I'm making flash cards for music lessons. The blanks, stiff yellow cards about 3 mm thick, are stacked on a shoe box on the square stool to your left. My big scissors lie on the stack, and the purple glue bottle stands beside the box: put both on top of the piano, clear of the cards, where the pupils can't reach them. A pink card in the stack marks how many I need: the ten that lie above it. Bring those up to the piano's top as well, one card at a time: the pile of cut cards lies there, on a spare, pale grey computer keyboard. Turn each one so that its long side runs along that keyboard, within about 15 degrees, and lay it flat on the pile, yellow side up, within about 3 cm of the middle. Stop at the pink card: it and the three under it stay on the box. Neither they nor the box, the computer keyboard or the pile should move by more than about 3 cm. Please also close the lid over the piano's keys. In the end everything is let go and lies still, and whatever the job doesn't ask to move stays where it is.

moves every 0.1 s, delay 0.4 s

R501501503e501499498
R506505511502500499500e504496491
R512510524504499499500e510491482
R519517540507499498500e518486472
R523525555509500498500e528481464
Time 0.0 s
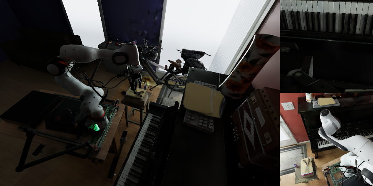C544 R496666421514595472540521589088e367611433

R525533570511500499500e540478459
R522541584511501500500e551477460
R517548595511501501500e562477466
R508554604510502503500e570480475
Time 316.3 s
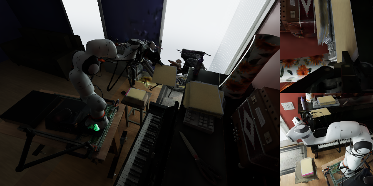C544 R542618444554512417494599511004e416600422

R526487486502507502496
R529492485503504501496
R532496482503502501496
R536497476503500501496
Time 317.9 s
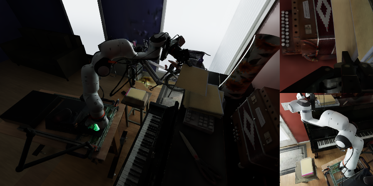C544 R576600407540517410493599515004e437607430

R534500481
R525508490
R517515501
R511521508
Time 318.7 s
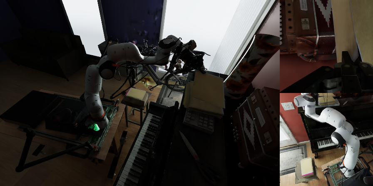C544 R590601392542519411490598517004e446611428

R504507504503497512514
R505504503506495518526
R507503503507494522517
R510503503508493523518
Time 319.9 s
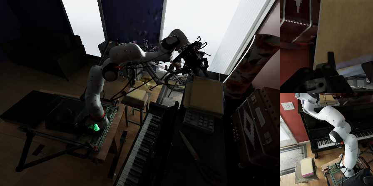C544 R592609391540545420451584522040e452615427

R463494535502498498515
R454493532502498496514
R459498522502499497505
R461504526501498496509
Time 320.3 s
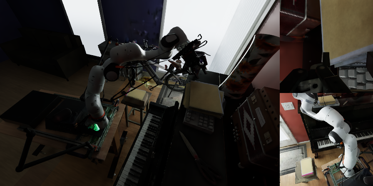C544 R591609398540547421447582522050e452615428

R464509531500497494509
R466512539499496493509
R469514546498494492518
R473515548498493491514
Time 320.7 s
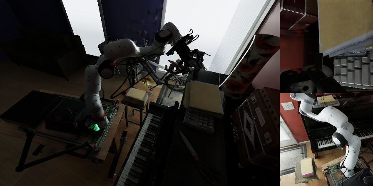C544 R583605406544547424449583521065e442609428

R476516547498493490512
R482514533499495493500
R483513532499495493500
R483512534498494492500
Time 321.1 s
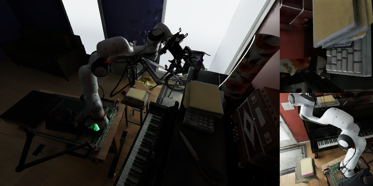C544 R575606417550543425453586518081e432605426

R483512538498494491500
R485511532499495492500
R486510529499496493500
R488508524499496494500
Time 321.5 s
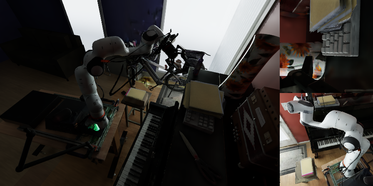C544 R570609428557538427457589514088e426602425

R490507522499497494500
R491506520500497494500
R492505517500497495500
R493505514500498495500
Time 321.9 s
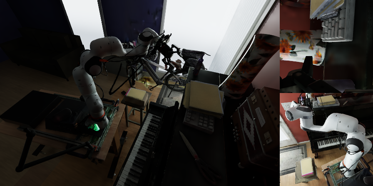C544 R567611438563533430462592509088e422602424

R493504512500498496500
R494504512500498496500
R494504512500498496500
R495504512500498496500
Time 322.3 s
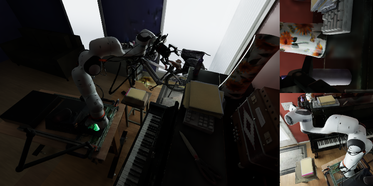C544 R565612443566530431464593507088e420601424

R496504509501499496500
R497503506501499497500
R497502504
R497502503
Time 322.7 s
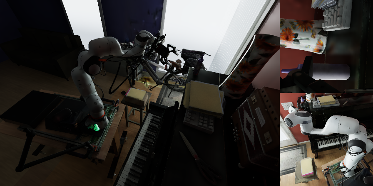C544 R563613446568529432466594506088e419601424

R498502503
R498502504
R498502503
R499501502
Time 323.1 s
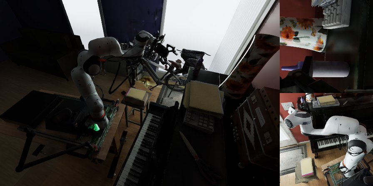C544 R563613447568528433467594506088e419601424

hold
hold
hold
hold
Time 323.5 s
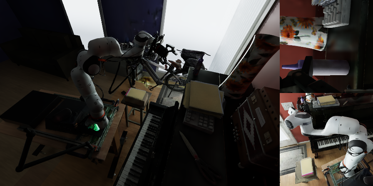C544 R562614448569527433468595506088e418601424

hold
hold
hold
R502513507500499503500e503501503
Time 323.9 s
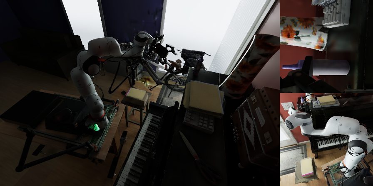C544 R562614448569527433469595506088e418601423

R507549524499494511500e509502508
R509604547499487523500e519505516
R508594542499489522500e519505515
R502635554500485531500e528509521
R500597538500489524500e522507515
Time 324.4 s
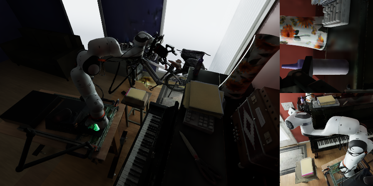C544 R563615449570528434468595506088e419601424

R486643551502484534500e531511518
R487605536502489526500e524509513
R466651548506484537500e535514515
R474609533505489528500e528511510
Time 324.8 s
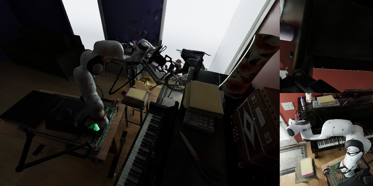C544 R564646463571543444448585499088e423602427

R448646544510485537500e538517510
R461603531508490528500e529513506
R433630541513488536500e538518505
R451589529511492526500e529514503
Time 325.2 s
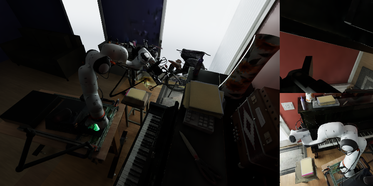C544 R558685477562564455426566492088e430605432

R427606537516491532500e536519501
R412606542520492535500e540523498
R430579532516494527500e533518497
R431569531517496525500e534520494
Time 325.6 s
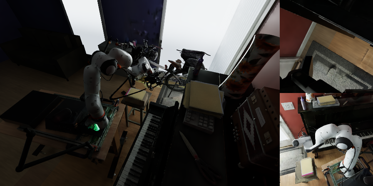C544 R542722488544584469410541487088e439609435

R440551529517498522500e530518492
R451537525514499518500e524515492
R470521517509500512500e516510493
R487508510506500507500
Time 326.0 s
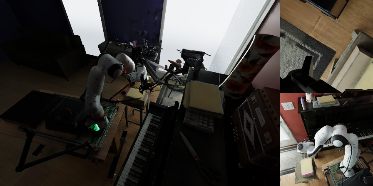C544 R518751498518597486403516484088e448614435

R496501507504500504500
R500498505503500503500
R500498505502500503500
R499498505502500503500
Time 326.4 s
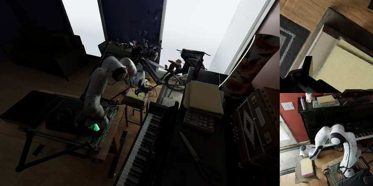C544 R504763503503600497401503484088e454618434

R500499504502500502500
R501500502
hold
R501501502
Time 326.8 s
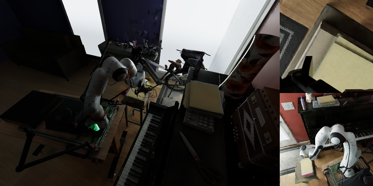C544 R504763504502600499401502484088e455618434

R501501502
R501500502
hold
hold
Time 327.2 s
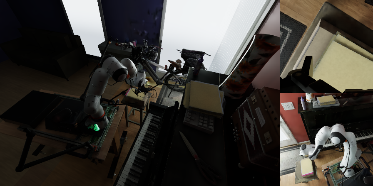C544 R503763505501600500401501484088e455618433

hold
hold
hold
R499515502500498500500e509509505
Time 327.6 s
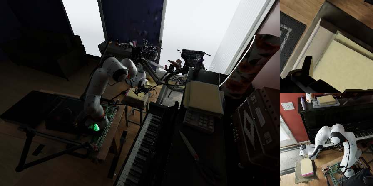C544 R504763505500600500401500484088e456619433

R497545505500496500500e525527514
R495560506500494500500e532536519
R496552505499496500500e528532517
R499534504
R504515503
R507503502499500497500
R507499501499500496500
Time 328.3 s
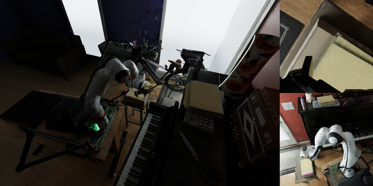C544 R502772506499600501402499480088e460623435

R505499499499500496500
R503500499499501497500
R501500498
R501499498
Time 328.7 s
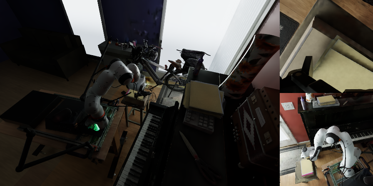C544 R501778507497600501402498478088e464628437

R501498498
R500498498
R500498498
R499498499
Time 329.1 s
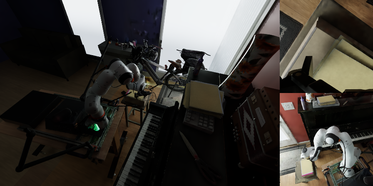C544 R502779507500600500402500479088e464628438

R499498499
R498499499
R498499499
R498500499
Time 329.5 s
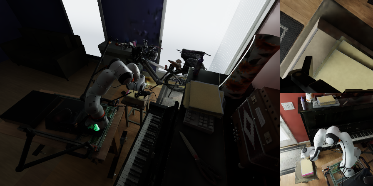C544 R503778507500600500402500479088e464628438

R498500498500499501500e500499499
R498500498500496501500e500499499
R498500499500492500500e500499499
R499499499500487500500e500500499
R500499500500482500500e500500499
R500499500500478501500e500500499
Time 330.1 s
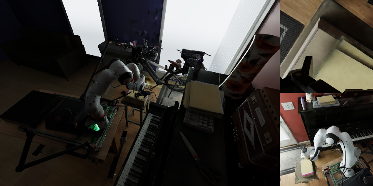C544 R502778507501600500402501479088e464628438

R500500500500474501500e501500499
R500500500500471501500e501500499
R500500500500468501500e501500499
R500500500500465501500e501500499
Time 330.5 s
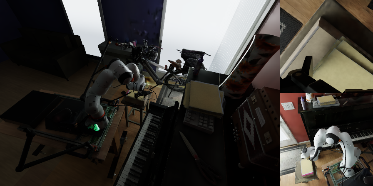C544 R502778506501600500405501468088e464628438

R500500500500463501500e501501499
R500500500500462501500e501501499
R500500500500461501500e501501499
R500500500500461501500e501501499
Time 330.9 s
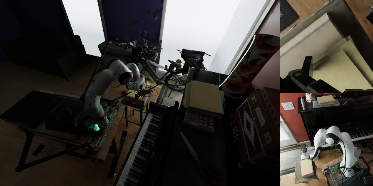C544 R502778506501600500418501443088e464628438

R499500500500461501500e501501499
R499500500500462501500e501501499
R499500500500463501500e501501499
R499500501500464501500e501501499
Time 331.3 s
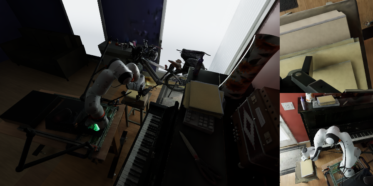C544 R502778506501600500444500417088e464628438

R500500501500466501500e501501499
R499500501500468501500e501501499
R499500501500471501500e501501499
R499500501500474501500e501501499
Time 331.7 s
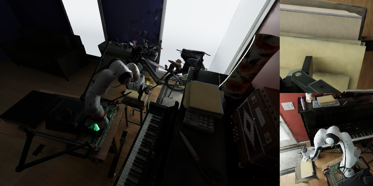C544 R502778506501600500478500402088e464628438

R499500501500478501500e501501499
R499500501500482501500e501501499
R499500501500487501500e501501499
R499500501500492501500e501501499
